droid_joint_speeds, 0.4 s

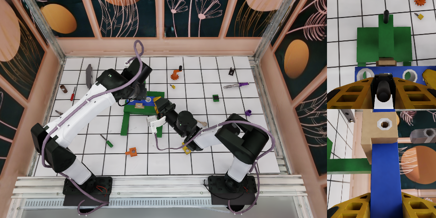R joints 49 99 31 69 8 -90, 314 18 186, 75 66 1, 0 -1 100, 24. L joints -42 92 96 -67 -19 -34, 314 94 263, 54 -5 -84, -7 -100 2, 17. Camera -167 -5 967, 49 -1 -87, -1 -100 1

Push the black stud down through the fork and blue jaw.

[0.00, 0.00, 0.00, 0.00, 0.00, 0.00, 1.00, 0.00, 0.00, 0.00, 0.00, 0.00, 0.00, 1.00]
